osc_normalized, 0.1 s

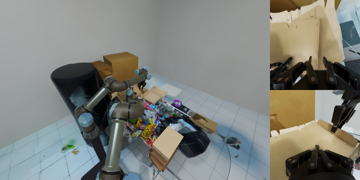R 676 416 84, 62 48 -62, 60 -80 0, 0. L 820 391 110, -16 6 -99, 93 -32 -17, 46. Camera -87 -413 933, 57 59 -57, 72 -70 0

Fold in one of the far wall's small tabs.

[0.000, 0.000, 0.002, 0.000, 0.000, 0.000, 1.00, 0.005, 0.022, 0.000, 0.006, -0.009, 0.009, -0.42]
